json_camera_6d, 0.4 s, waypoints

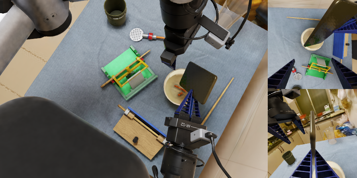R 167 12 669, 25 -96 12, 91 27 31, 8. L 136 -96 661, 23 46 85, -53 80 -29, 94. Camera 904, 0 -17 -99
{"right": {"position": [0.167, 0.012, 0.669], "rotation": [0.332, -0.035, -0.943, 0.911, 0.273, 0.310], "gripper": 0.008}, "left": {"position": [0.136, -0.096, 0.661], "rotation": [0.813, 0.388, -0.434, -0.533, 0.796, -0.287], "gripper": 0.094}}

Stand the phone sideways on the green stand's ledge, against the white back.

{"right": {"position": [0.174, 0.026, 0.669], "rotation": [0.037, -0.116, -0.993, 0.975, 0.223, 0.010], "gripper": 0.000}, "left": {"position": [0.137, -0.088, 0.660], "rotation": [0.892, 0.198, -0.406, -0.374, 0.828, -0.417], "gripper": 0.041}}
